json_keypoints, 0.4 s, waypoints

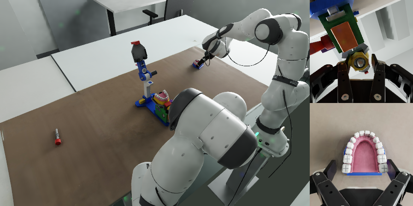R 653 -529 24, 47 13 -87, 25 -97 -1, 87. L 339 39 118, 98 20 1, -19 91 37, 46. Camera -175 522 868, 57 -42 -70, -59 -81 0
{"right": {"points": [596.9, -545.3, 128.5, 639.3, -477.6, 24.1, 666.5, -581.2, 22.9]}, "left": {"points": [221.1, 15.1, 117.2, 332.4, 69.2, 130.5, 344.9, 9.6, 105.8]}}

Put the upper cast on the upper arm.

{"right": {"points": [605.8, -546.3, 120.7, 649.9, -479.5, 16.3, 677.1, -583.6, 16.7]}, "left": {"points": [192.1, 5.6, 118.5, 304.8, 56.6, 131.9, 315.7, -3.5, 107.7]}}
